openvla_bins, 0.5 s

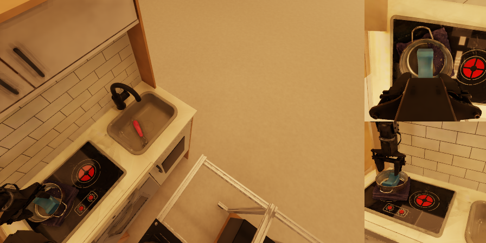R -378 212 438, -4 46 89, 50 -76 42, 43. Camera 567, 0 -47 -88

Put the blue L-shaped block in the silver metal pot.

148 123 108 128 129 128 255
